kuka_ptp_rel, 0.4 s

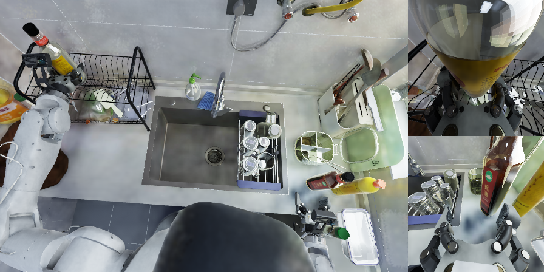R joints -137 -49 104 -118 -53 1 -20, 342 -355 88, 98 14 -10, 14 -99 0, 104. L joints 106 -24 -123 -99 21 16 -22, 500 634 309, 91 35 -24, 36 -93 1, 71. Camera 185 38 931, 31 9 -95, 28 -96 0

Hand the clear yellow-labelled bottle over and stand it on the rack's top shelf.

R: PTP_REL {A1 1.16, A2 -0.51, A3 -0.04, A4 1.68, A5 0.82, A6 0.50, A7 0.19}
R: GRIP(105.2)
L: PTP_REL {A1 -2.83, A2 1.43, A3 4.88, A4 1.44, A5 -0.92, A6 4.28, A7 2.18}
L: GRIP(31.5)
